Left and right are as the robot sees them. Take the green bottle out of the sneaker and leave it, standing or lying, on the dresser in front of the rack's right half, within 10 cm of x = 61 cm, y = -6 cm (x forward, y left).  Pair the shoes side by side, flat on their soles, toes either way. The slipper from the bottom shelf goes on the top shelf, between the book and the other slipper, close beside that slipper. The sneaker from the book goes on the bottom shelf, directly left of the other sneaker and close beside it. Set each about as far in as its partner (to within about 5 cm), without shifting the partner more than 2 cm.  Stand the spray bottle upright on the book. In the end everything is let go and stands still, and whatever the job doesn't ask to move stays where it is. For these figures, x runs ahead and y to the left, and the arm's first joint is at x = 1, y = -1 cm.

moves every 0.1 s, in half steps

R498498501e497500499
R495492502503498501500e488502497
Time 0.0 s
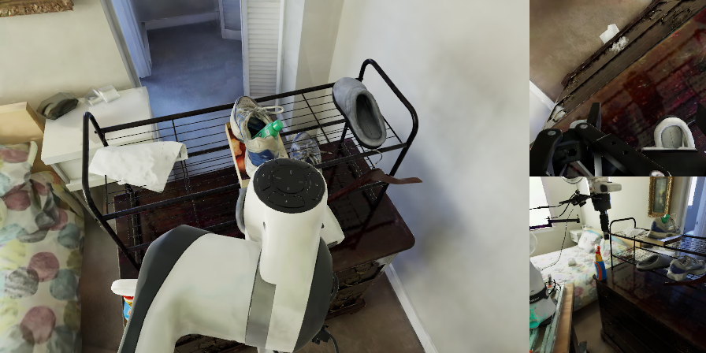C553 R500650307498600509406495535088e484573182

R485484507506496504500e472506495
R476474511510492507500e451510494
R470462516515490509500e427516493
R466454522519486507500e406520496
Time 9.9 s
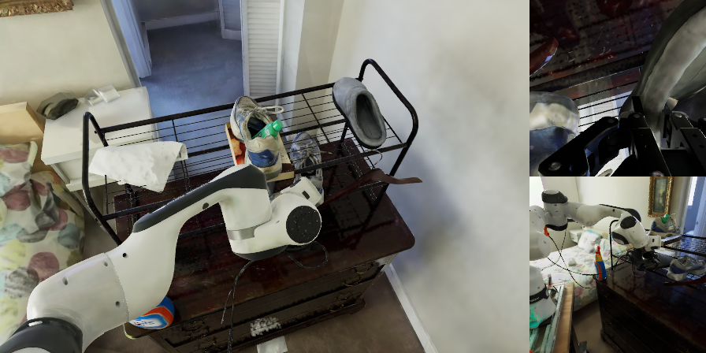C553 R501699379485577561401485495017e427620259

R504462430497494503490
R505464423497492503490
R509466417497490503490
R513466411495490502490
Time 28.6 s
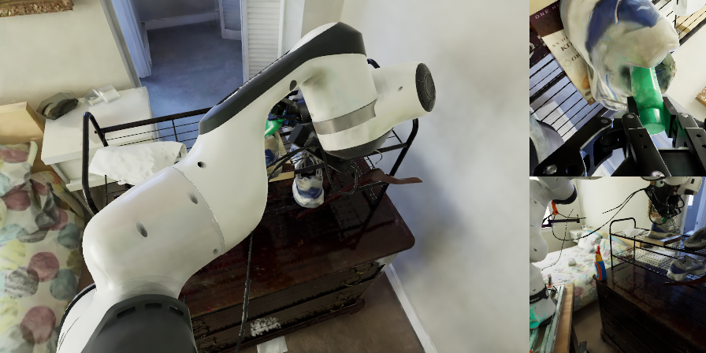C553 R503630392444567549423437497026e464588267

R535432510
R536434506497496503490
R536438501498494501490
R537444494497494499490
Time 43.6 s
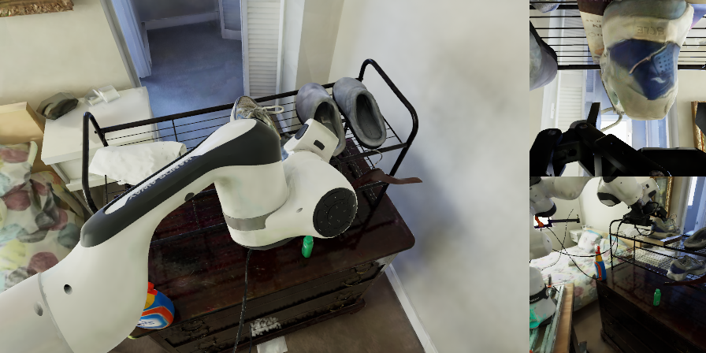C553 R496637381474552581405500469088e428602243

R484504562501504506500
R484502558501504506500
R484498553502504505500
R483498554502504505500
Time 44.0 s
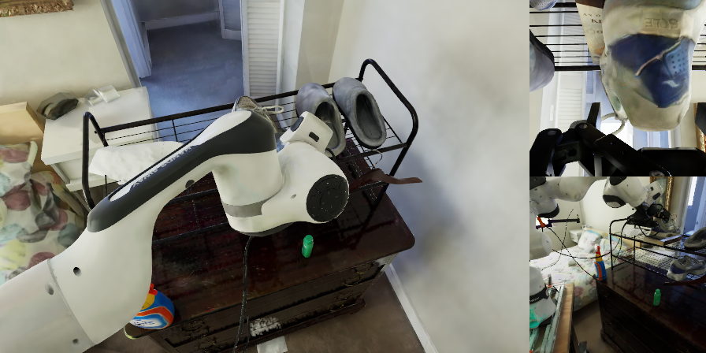C553 R495639387474552581405500470088e429603247

R484498547502502505500
R485496544502502505500
R488494541502504505500
R488494541502504505500
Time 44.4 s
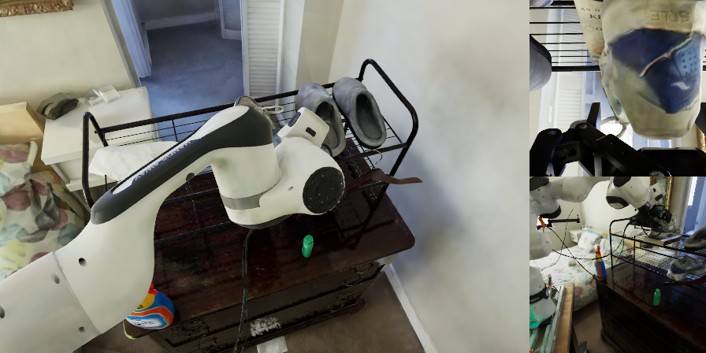C553 R494640390474553581405500469088e430604249

R485494540502504505500
R483494540504504505500
R485494535504504505500
R487492530502504505500
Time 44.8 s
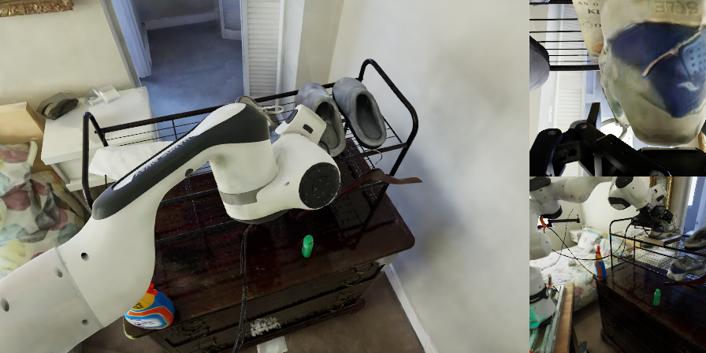C553 R493641393474552581405500470088e431604250

R489490525502502505500
R490488522502502505500
R492490521502502505500
R489490520502502505500
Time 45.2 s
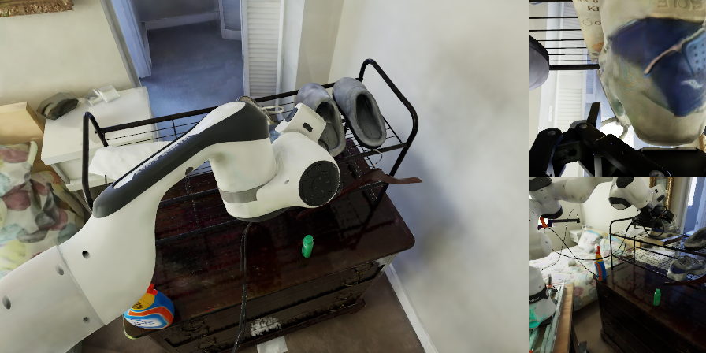C553 R493640394474552581405499470088e431604251

R490492518
R494494511
R498496505
hold
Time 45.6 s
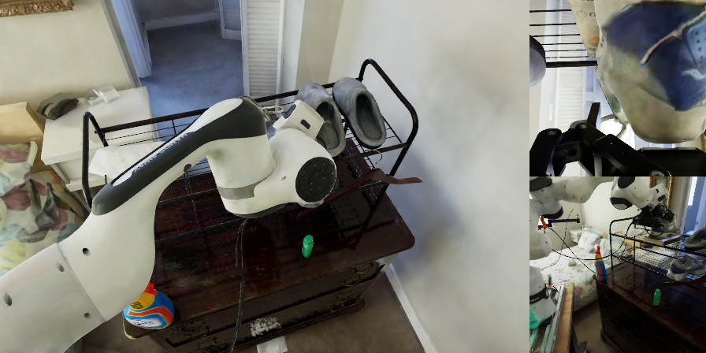C553 R492639396474551582404498470088e431605252

hold
R502500499500500500460
R500500500500500500460
R499500498500500500460
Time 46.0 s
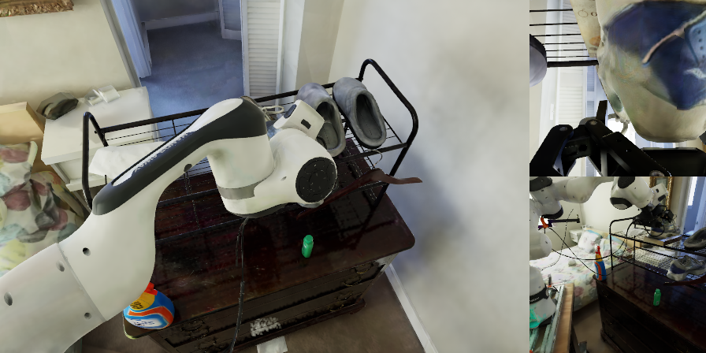C553 R492639396474551582404498471073e431605252

R499500498500500500460
R499500498500500500460
R499500498500500500460
R499500498500500500460
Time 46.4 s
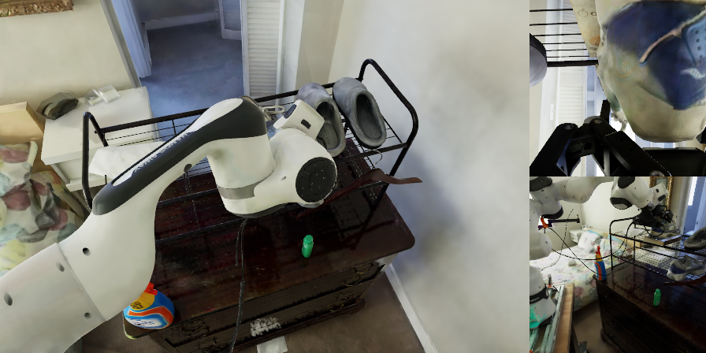C553 R492639396474551582404498471070e431604252

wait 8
R499486498
R500474496
R501462488
R503450483
R502452484
R501462487
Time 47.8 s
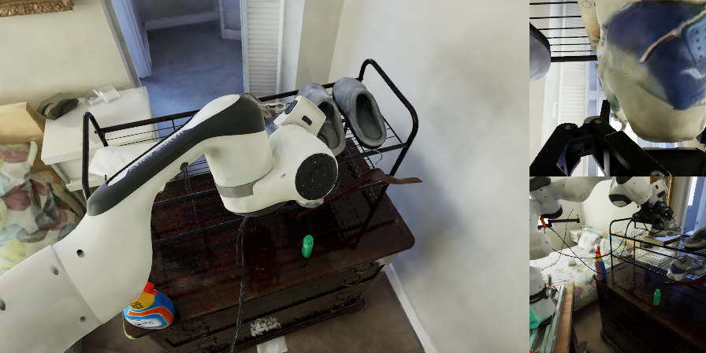C553 R493636395475551582404499472070e431604251

R498476490
R499482492
R499484492
R499484492
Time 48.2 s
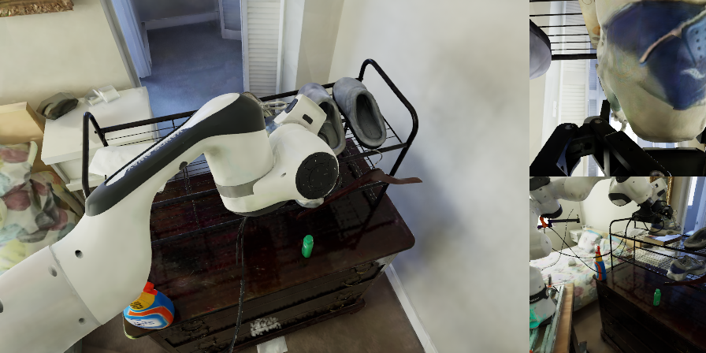C553 R493635394475551582404499472070e431603250

R497484493
R495488494
R496494495
R497500497
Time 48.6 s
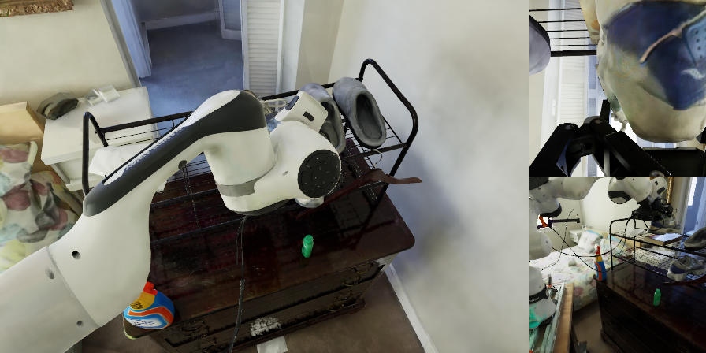C553 R492633394474551582404498471070e431602250

R499504498
R499504498
hold
hold
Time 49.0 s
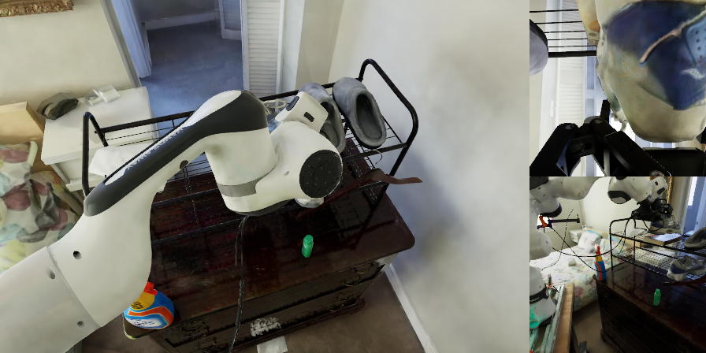C553 R492633393474551582404498471070e431602249

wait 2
R508492479
R514482459497500497490
R522476433
R526472416495500498490
R526474407
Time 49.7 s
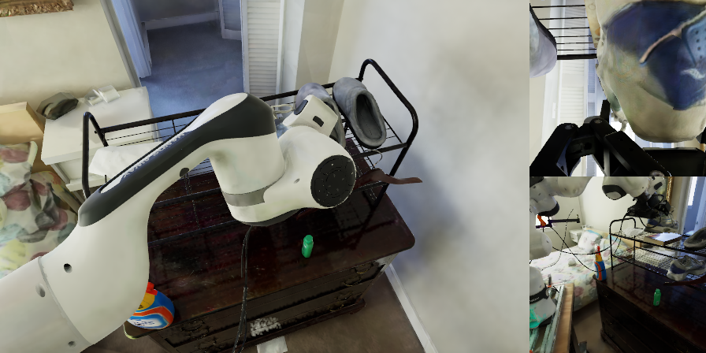C553 R496629384474553581404498471070e431600245

R517484431
R517488431497498499490
R518492428495498498490
R524488417494498496490
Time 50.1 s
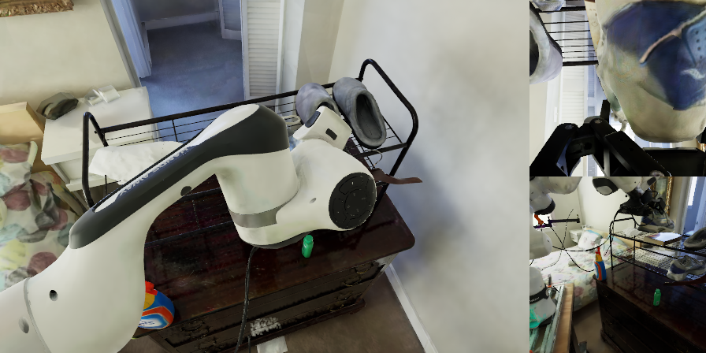C553 R499627373474555579404497471070e430598239

R519488435
R520490432
R519492426498498495490
R525494414497496493490
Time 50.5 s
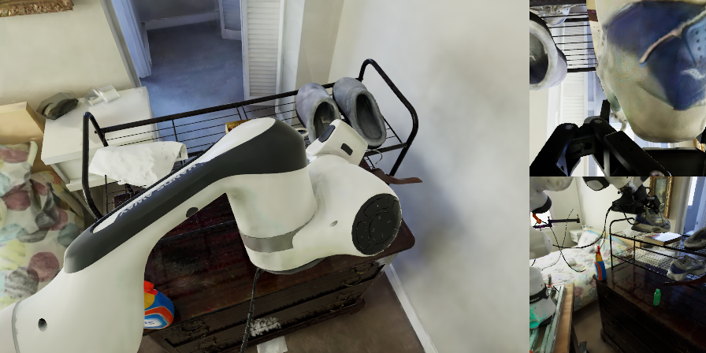C553 R503625363473557577405495470070e429597235

R520494432497498493490
R522498431498498495490
R524502426497498493490
R528506415497496493490
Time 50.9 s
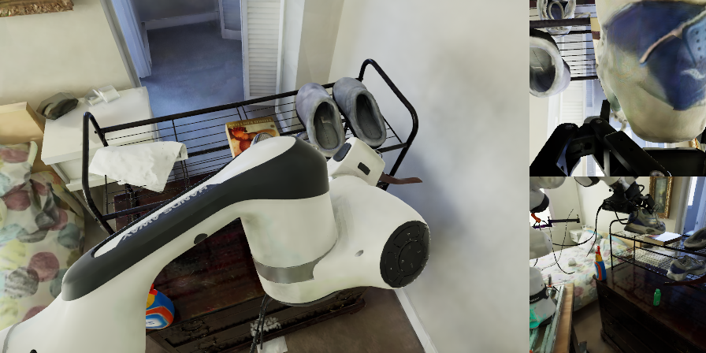C553 R507625351472560575405495469070e429596231

R523504435499498494490
R524514437498496495490
R526526436498496495490
R531534427496494495490
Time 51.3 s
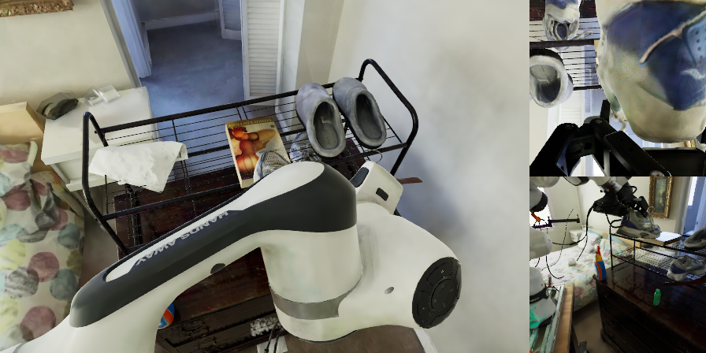C553 R511628341471561573406494468070e429596229

R535550432498494495490
R535562441498492496490
R534568454498492496490
R533576470499492498490
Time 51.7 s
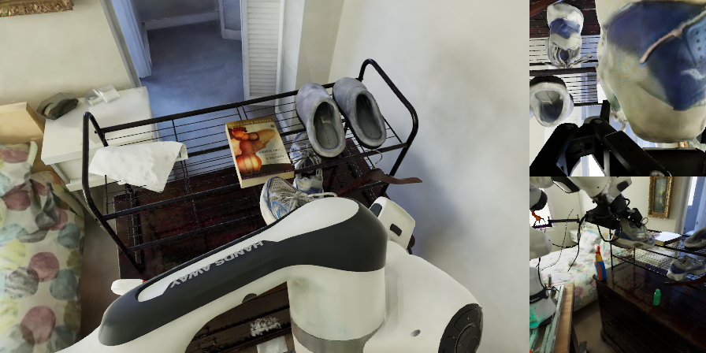C553 R515637332469563571406493465070e430594229

R530582484500492500490
R528590494500492500490
R523568503502494499490
R515566519504498500490
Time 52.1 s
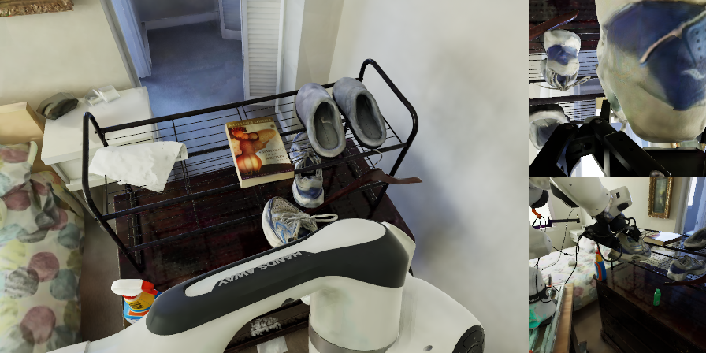C553 R518649328465564569408490462070e434591232

R511566534509500500490
R507578545511500500490
R500582555513504499490
R494580564515506500490
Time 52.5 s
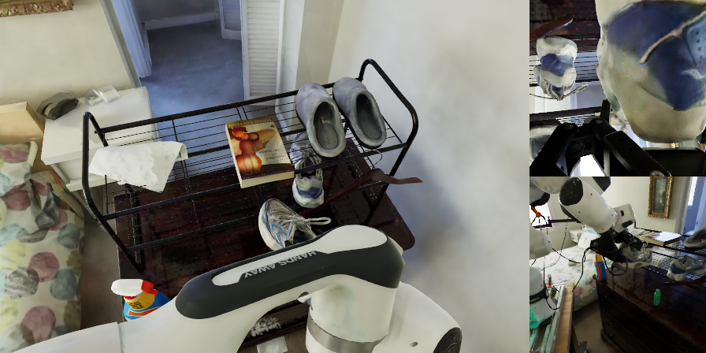C553 R516660333462560571409489461070e437588235

R487576569515508500490
R495552553512506497490
R491546557512508497490
R490542566514510498490
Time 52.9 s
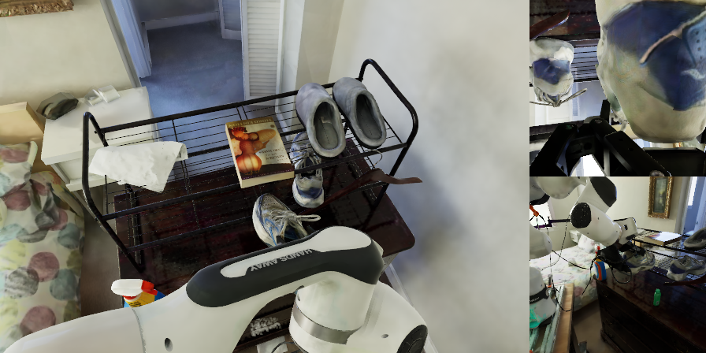C553 R512668340463555575408489462070e439587237

R482548578516512497490
R487540563512508497490
R486536570511510495490
R488532580514512496490
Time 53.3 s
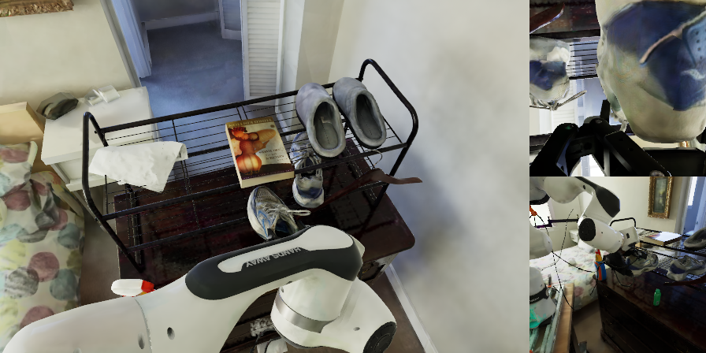C553 R507675348465550579407490465070e440587239

R482536591515514495490
R487530574511510495490
R487530578508512494490
R489526588510516493490
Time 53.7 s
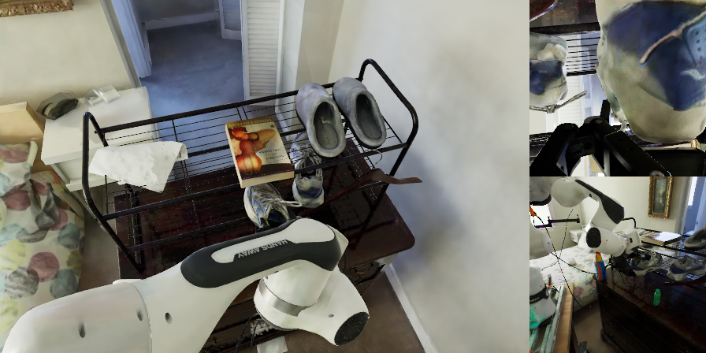C553 R503679358469546583405492470070e440589243

R488526595509518491490
R484526601507522490490
R486522605506524489490
R493518591503522488490
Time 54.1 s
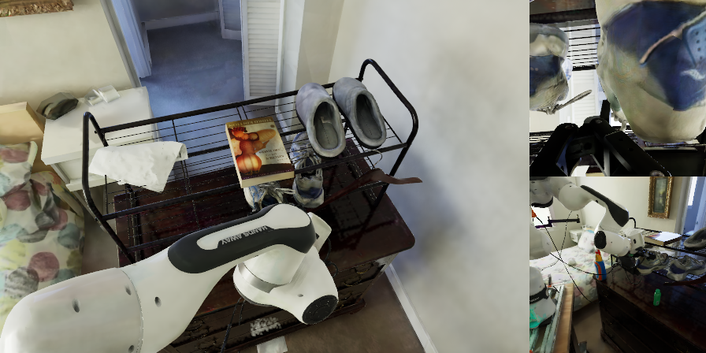C553 R500682370478544587403495478070e439592246

R495518592501520488490
R500520588501520488490
R505520579500520491490
R506522572499518492490e481550541
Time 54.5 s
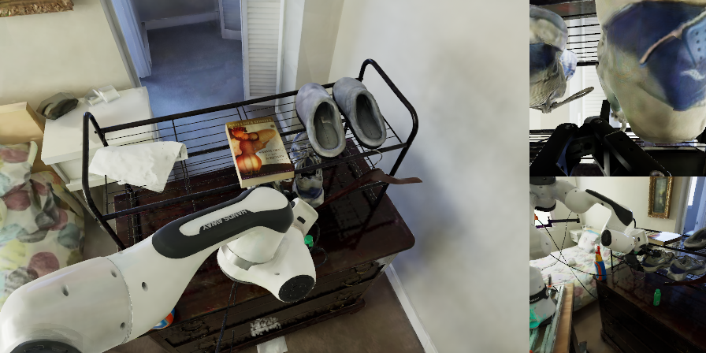C553 R498683381485543589401498484070e437596250

R508522562497516493490e485546540
R509520555498514495490
R511518550500512496490
R510516542500510496490
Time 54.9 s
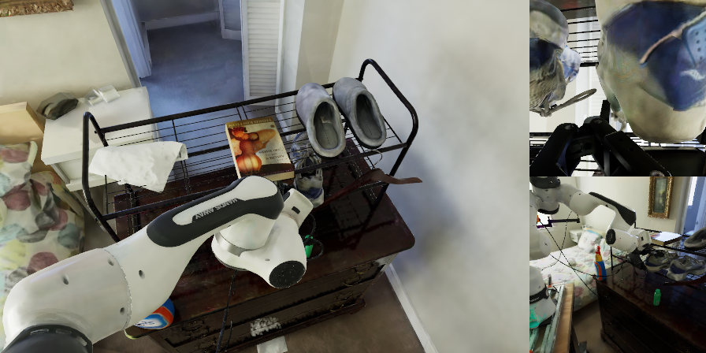C553 R498684387489544589401500488070e436600254

R511518534498510496490
R510518533498510496490
R508516533498508496490
R508516533498508496490
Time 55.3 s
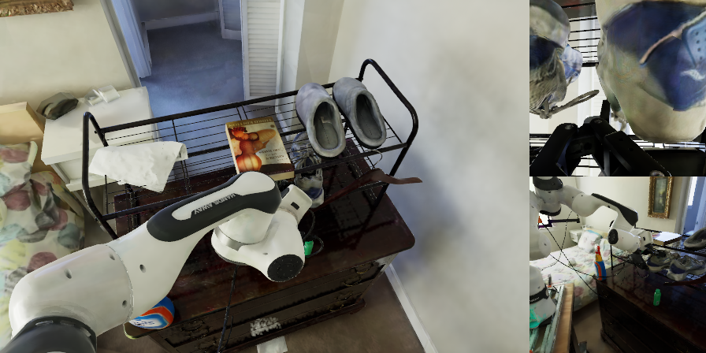C553 R498685390490544589401501489070e436602256

R509516531498508496490
R509516525499508498490
R506516519499508498490
R507514515499508498490
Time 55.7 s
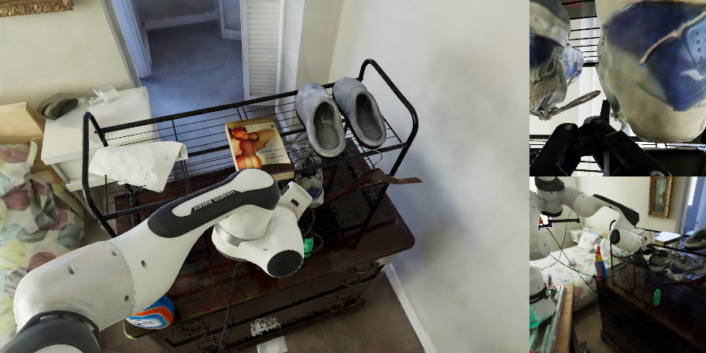C553 R498686392491544589401501489070e436603257

R506514513499508498490
R506512513499506498490
R506512513499506498490
R505510511
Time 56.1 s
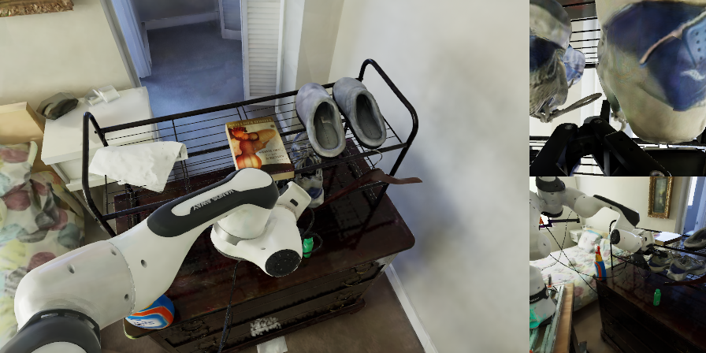C553 R499686392492545589400501491070e436604258

R504508509
R502504505
hold
hold
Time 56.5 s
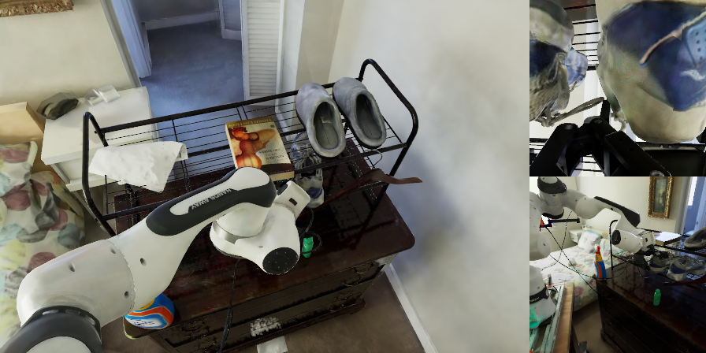C553 R499688394494545589400502492070e435605259

hold
R499496498
R499496498
R499496498
R499496498
R499496498
R499496498
R499496498
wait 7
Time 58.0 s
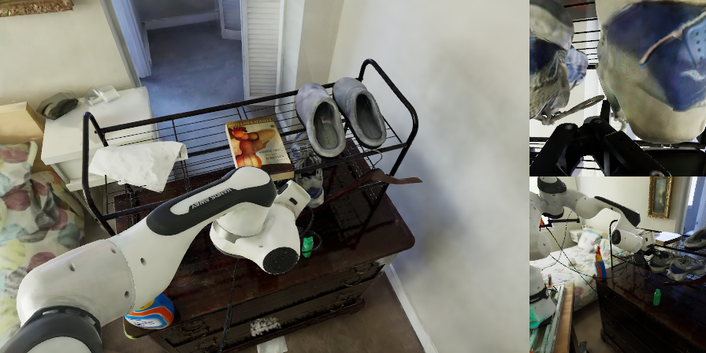C553 R499687394494545589400501493070e435605259

hold
R500502496
R500502496
R500502496499500498518
R500502496499500498518
